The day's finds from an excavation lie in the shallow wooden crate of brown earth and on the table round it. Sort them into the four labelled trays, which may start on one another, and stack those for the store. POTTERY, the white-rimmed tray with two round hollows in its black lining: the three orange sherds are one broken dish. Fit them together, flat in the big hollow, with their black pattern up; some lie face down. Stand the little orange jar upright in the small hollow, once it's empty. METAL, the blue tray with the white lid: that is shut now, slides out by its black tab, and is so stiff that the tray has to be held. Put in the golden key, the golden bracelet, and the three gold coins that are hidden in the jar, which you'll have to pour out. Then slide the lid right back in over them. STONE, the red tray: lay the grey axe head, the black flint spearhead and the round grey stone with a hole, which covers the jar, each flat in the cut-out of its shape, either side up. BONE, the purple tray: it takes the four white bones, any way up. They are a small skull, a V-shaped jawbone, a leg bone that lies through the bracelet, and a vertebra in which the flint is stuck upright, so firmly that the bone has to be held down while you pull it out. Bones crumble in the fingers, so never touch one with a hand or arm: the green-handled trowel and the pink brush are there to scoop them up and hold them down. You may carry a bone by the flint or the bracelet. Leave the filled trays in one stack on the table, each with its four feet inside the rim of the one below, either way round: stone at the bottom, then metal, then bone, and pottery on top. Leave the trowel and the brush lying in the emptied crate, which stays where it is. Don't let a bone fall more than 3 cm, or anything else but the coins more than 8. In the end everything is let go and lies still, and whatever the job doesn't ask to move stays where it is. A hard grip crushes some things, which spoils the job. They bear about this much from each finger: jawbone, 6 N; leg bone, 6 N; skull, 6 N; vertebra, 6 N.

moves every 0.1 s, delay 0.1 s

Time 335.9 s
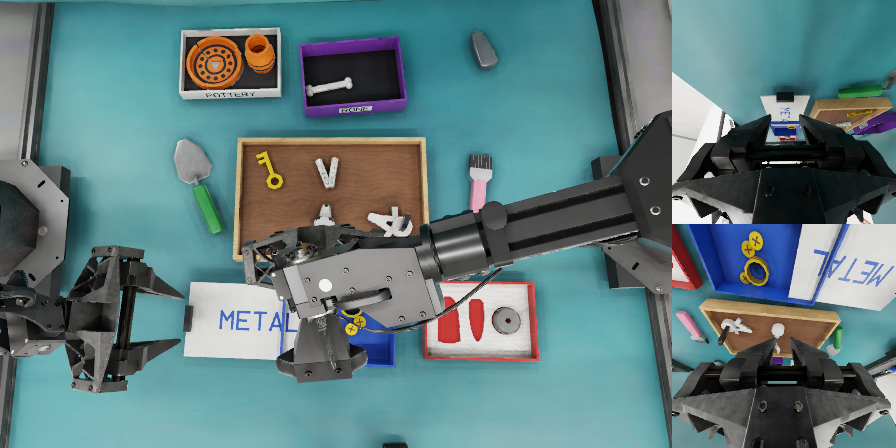C578 R490652276499596529400502491023 L449650246548588495507502600047

R479512540498493498500
R479512539498493498500
R481512537499494499500
R487512528499496499500
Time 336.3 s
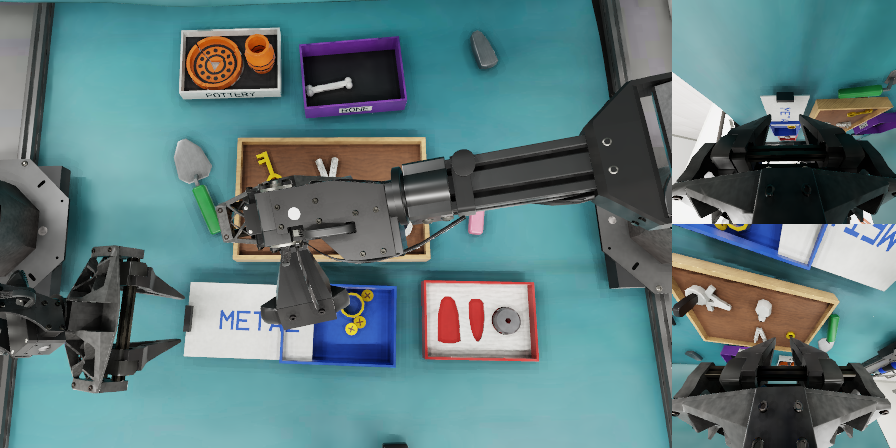C578 R482652288497596526402502479023 L449650246548588495507502600047

R490513523499497499500
R491514521499497498500
R492514519499497498500
R494514519500498498500
